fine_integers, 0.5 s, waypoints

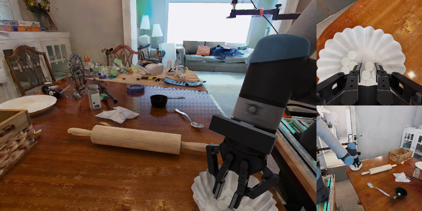R 348 275 35, 15 25 -96, 85 -53 0, 25. Camera 438 539 329, 20 -89 -40, -97 -23 3
34821,27488,3484,-25962,-14481,-3824,2462

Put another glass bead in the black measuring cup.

35268,27827,2657,-25982,-14508,-3852,2460
